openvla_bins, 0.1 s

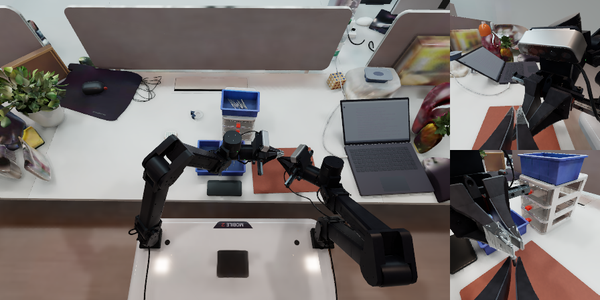R 206 34 903, -75 -41 52, 64 -66 40, 8. L 196 13 874, 100 2 2, 0 87 -50, 1. Camera 937, 0 -49 -87

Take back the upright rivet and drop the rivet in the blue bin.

128 128 128 127 128 128 0 128 128 128 127 128 128 0
